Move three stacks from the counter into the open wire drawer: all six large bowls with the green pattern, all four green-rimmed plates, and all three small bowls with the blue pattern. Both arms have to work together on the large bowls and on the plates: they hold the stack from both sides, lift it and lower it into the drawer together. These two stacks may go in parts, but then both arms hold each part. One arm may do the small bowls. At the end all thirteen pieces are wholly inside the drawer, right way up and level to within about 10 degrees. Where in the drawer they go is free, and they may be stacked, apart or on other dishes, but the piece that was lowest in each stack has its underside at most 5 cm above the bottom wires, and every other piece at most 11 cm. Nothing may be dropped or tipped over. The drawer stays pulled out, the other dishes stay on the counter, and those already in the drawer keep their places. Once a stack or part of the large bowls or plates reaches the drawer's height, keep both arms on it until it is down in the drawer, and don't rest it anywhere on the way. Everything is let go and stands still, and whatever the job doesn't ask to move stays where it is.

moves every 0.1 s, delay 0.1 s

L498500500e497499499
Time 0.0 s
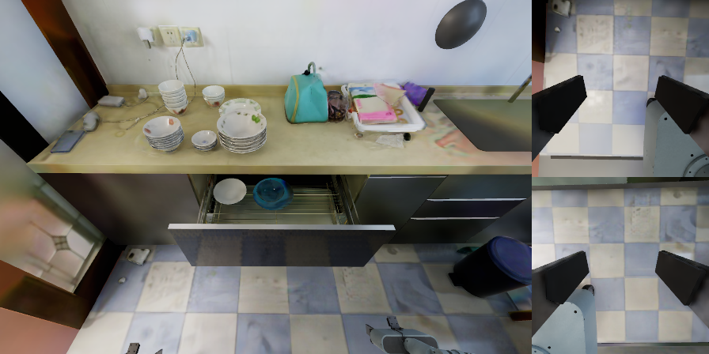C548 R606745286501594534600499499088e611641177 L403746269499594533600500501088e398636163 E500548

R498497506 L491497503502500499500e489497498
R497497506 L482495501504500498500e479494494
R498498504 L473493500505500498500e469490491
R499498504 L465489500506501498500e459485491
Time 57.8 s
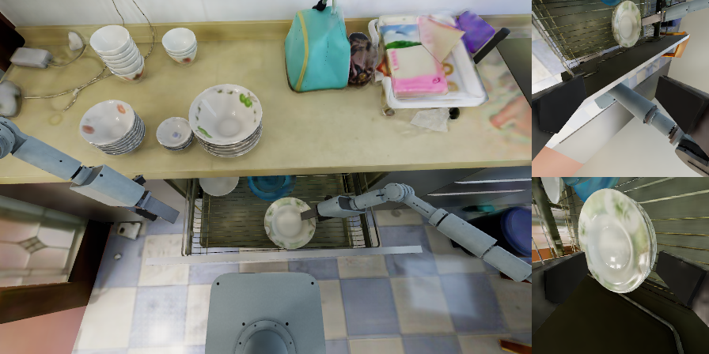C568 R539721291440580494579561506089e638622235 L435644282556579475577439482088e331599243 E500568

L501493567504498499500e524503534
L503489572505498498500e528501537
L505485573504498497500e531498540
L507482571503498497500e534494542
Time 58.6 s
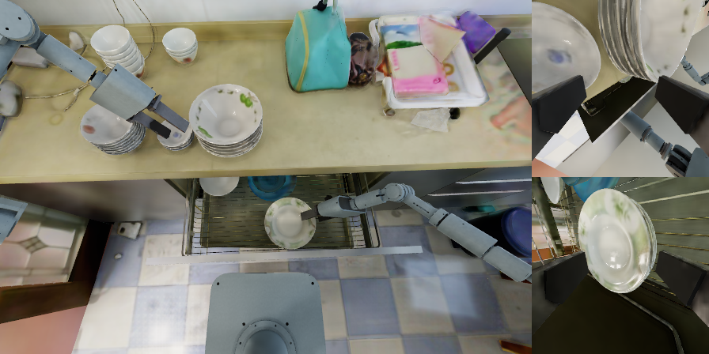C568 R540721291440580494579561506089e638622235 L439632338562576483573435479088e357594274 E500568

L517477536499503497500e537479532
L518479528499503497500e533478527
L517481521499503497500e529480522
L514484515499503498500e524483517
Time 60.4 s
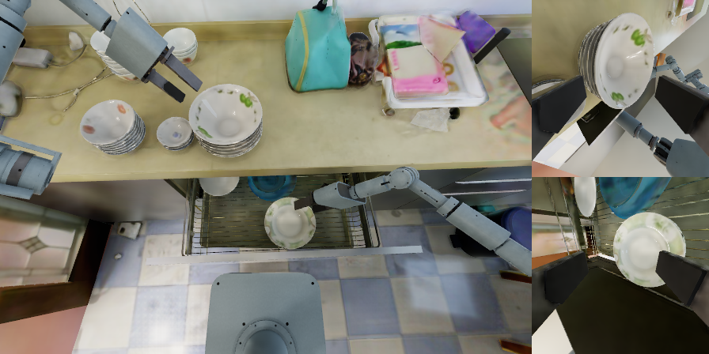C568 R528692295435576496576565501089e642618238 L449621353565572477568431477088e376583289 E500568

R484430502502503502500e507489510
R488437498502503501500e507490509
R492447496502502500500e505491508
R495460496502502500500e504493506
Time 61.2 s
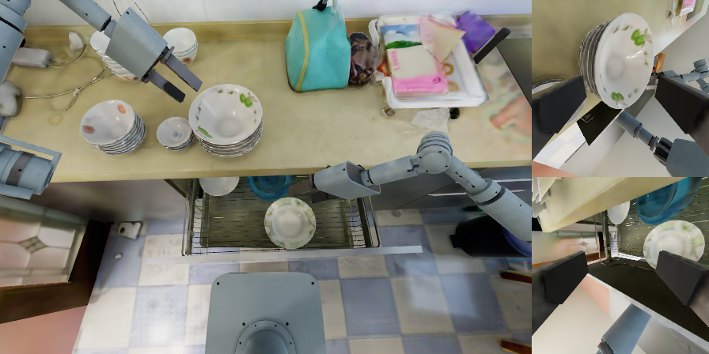C568 R522659294434575502575566499089e644613244 L449621353565572477568431477088e377583289 E500568

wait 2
R494494513500502500500e494500508
R476477544500508501500e475498531
R454453575501514502500e453491555
R439431587501516503500e437478570
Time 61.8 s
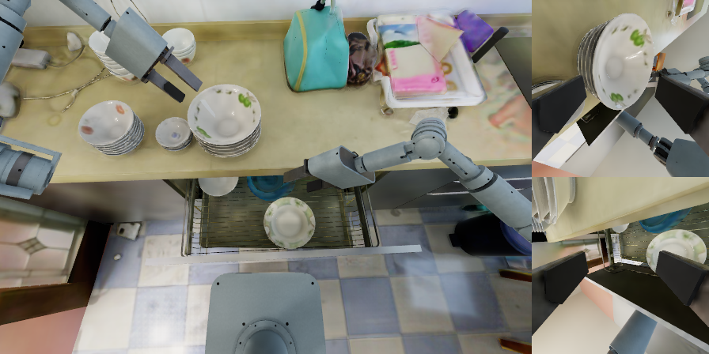C568 R514650311435575510574566489089e634610256 L449621353565572476568431477088e376583289 E500568

R432419580501515504500e432466570
R439423560501512503500e438462557
R459447533501507502500e459471535
R482477512e483487514
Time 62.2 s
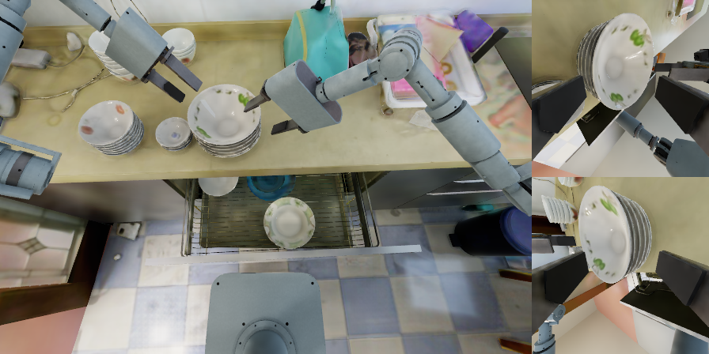C568 R489621337434572522568570477089e613600277 L448621352565572477568431477088e376583289 E500568

R496495502
hold
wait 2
R500506503 L504504500
R500511505 L509508499
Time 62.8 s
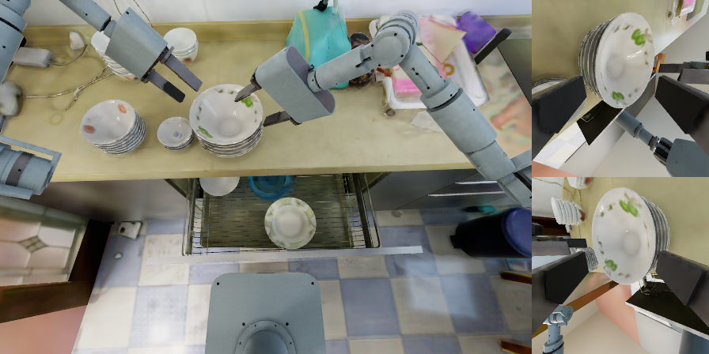C568 R489621338434572523568570477089e610598279 L449621353565572476568431477088e377583289 E500568

R500512504 L510508499
R500513502 L505510499
R500514501 L502513500
R501515500 L501514500501500500500
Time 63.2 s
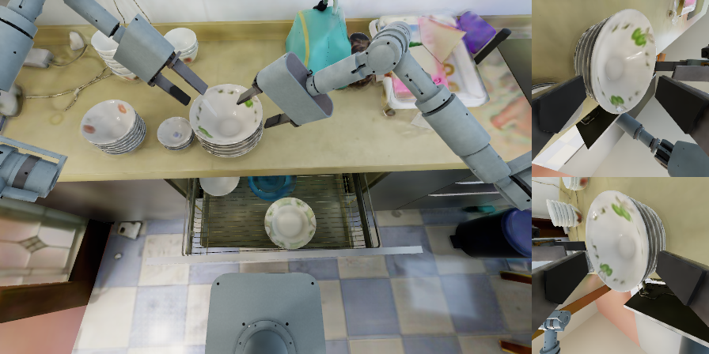C568 R489626340434572523568569476089e610600278 L452625352565572477568430477088e378585288 E500568

R501514500 L501513499
R500513500 L500513499
R500511500 L500512500
R500510499 L500510500
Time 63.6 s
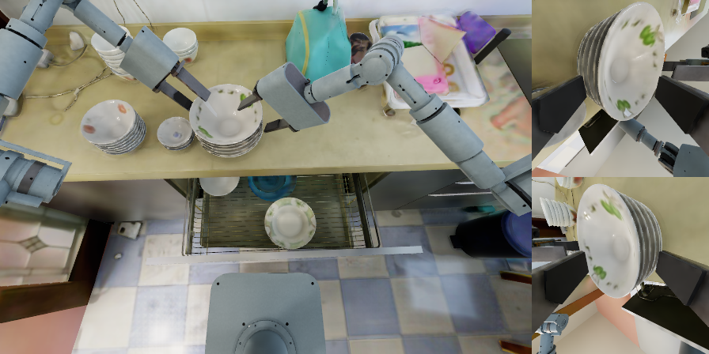C568 R489632340434572523568570476089e610602276 L452631352565572477568431476088e378587287 E500568

R500509500 L500509499
R500509500 L500508500
R500508500 L500507500
R500505500 L501505500
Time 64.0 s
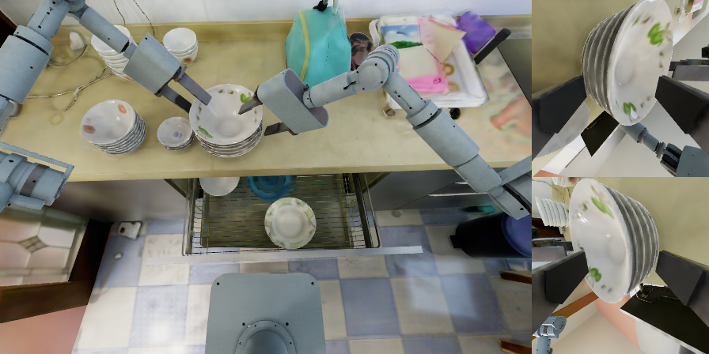C568 R489635340434572523568569476089e610604275 L452634352565572477568431476088e379588287 E500568

R501505500 L501505500
R501505500 L500505500
R500505499 L500505500
R500505500 L501505500
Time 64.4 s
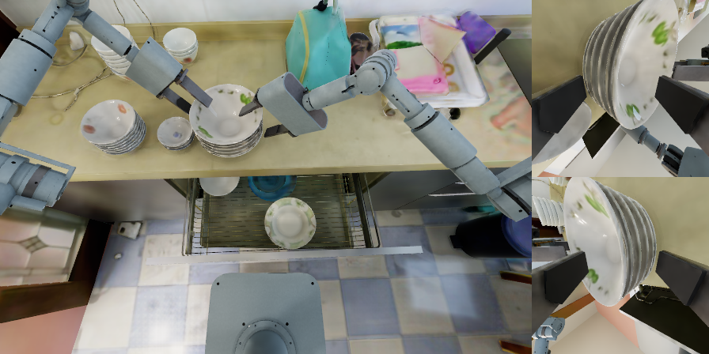C568 R489637340434572523568570476089e610605274 L452636352565572477568431476088e379589286 E500568

R500505500 L500505499
R500504500 L500504500
R500503500 L500503500
R500503500 L500503500
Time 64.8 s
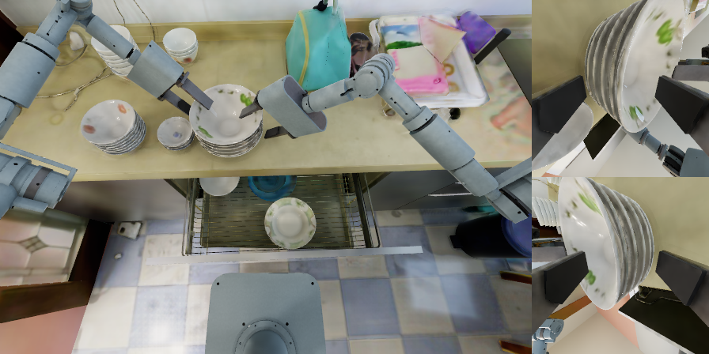C568 R489639340434572523568569476089e610605274 L452638352565572477568431476088e379590286 E500568

R500503499 L500503500
R500502500 L500503500
R500502500 L500502500
R500503500 L500502500
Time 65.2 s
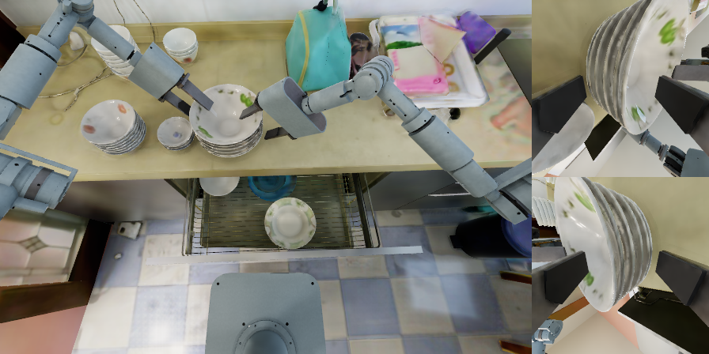C568 R489640340434572523568569476089e611606274 L452639352565572477568431476088e379590286 E500568

R501503500 L500502500
R501502500 L500503500
R500502500 L501503500
R500502500 L501502500
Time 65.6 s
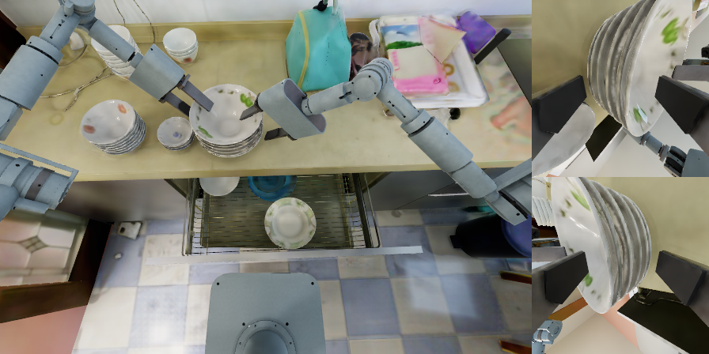C568 R489641340434572523568569476089e611606273 L452640352566572477568431476088e380590286 E500568

R500502500 L500502500
R500503500 L500503500
R500503500 L500502500
hold
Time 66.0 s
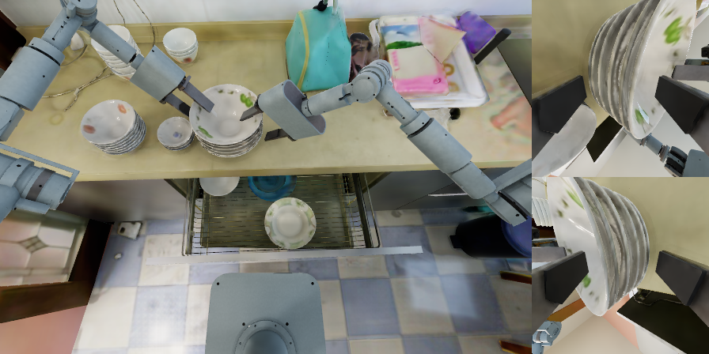C568 R490642340434572523568569476089e611607273 L452641352565572477568431476088e380590286 E500568

hold
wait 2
R500504499500500500494 L500506500500500500494
R499509498500500500494 L499512501500501500494
R498511497500500500487 L499514500500501500487
